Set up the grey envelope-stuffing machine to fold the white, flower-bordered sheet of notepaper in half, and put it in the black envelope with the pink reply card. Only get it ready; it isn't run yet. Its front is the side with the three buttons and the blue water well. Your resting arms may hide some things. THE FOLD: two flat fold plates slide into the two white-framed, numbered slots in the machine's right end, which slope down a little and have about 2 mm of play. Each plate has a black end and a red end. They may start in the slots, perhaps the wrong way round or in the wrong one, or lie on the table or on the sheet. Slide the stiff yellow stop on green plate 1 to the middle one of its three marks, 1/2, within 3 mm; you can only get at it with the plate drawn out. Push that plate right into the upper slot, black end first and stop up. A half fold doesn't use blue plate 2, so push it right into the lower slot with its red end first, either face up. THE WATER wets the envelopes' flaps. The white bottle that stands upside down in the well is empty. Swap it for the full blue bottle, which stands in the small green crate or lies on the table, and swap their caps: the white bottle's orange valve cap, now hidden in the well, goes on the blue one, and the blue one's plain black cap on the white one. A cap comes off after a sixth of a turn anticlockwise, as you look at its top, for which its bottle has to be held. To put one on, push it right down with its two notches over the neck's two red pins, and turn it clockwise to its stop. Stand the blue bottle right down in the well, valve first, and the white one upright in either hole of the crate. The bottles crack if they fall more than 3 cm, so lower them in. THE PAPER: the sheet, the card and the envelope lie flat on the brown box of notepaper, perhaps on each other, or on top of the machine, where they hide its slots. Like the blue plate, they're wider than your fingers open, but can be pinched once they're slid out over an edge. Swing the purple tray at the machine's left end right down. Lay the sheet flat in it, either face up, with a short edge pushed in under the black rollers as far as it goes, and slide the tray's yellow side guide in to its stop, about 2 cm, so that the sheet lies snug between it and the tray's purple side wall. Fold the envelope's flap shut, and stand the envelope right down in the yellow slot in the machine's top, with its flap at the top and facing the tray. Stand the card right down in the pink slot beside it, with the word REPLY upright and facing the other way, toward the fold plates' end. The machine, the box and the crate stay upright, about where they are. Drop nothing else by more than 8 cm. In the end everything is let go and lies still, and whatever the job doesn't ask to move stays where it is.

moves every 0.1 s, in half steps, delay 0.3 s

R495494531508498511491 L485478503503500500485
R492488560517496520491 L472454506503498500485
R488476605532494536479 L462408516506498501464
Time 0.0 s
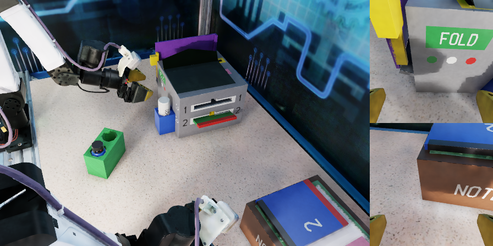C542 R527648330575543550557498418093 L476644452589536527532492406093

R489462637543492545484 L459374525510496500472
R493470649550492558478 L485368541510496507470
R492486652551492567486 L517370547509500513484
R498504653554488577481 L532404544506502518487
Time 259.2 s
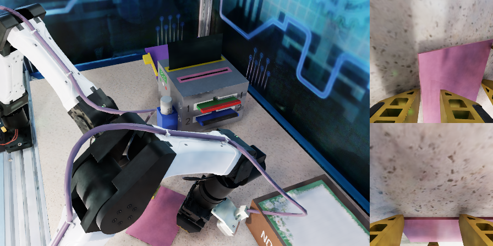C542 R507663350467593516458501409055 L484662360545587480578450463018

R492516503 L518480491
R492516503 L518480491496498498500
R492516503 L518478491
R492516503 L518476491496498498500
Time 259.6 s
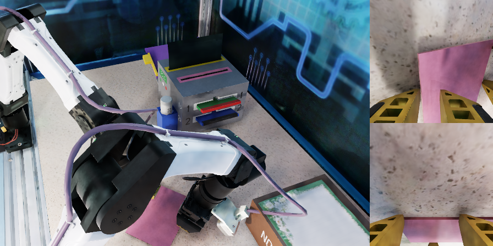C542 R507663350467593516458501409055 L484662360544587480579451462018

R492516503 L518474491494498499500
R492516503 L518472491496498501500
R492516503 L520472490
R492516503 L520474490496498501500
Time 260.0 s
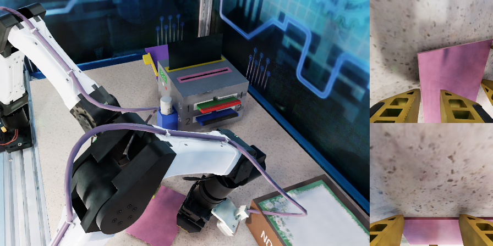C542 R507663350467593516458501409055 L484661360543588481580453462018

R492516503 L520474490
R491516504 L520474490496498501500
R491516504 L520474490
R491516504 L520474490496498501500
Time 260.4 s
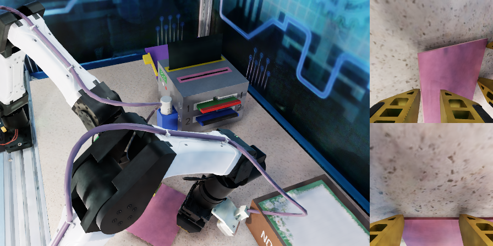C542 R507663350467593516458501409055 L485658360540590482581456461018

R491516504 L520476490496498501500
R491516504 L520478490497498502500
R491516504 L520480490
R491516504 L520480490497498502500
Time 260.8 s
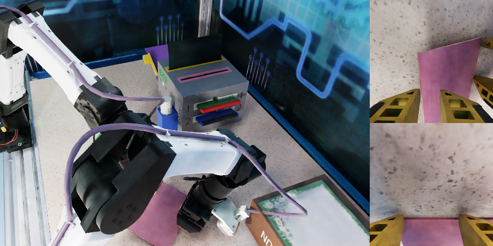C542 R507663350467593516458501409055 L485656360538591483582458461018

R491516504 L518486491
R491516504 L517492493
R491516504 L514498492495498496500
R491516504 L514500492495498496500
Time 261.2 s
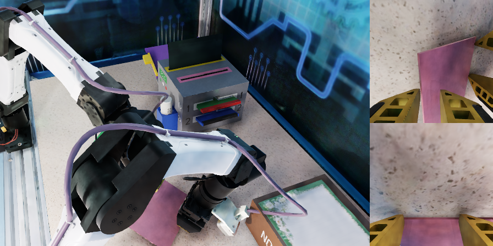C542 R507663350467593516458501409055 L486653359536592485583461461018

R491516504 L514500492495498496500
R491516504 L514500492495498496500
R491516504 L514500492
R491516504 L514498492495498496500
R491516504 L514496492495498496500
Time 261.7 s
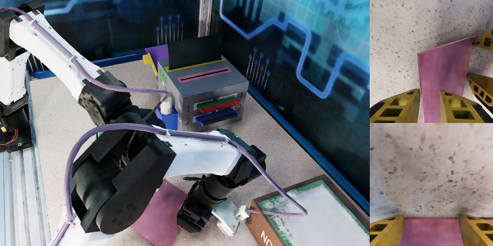C542 R507663350467593516458501409055 L486653359535592484583461461018

R491516504 L514494492495498494500
R491516504 L516494491495498494500
R491516504 L514494492495498494500
R491516504 L514494492495498494500
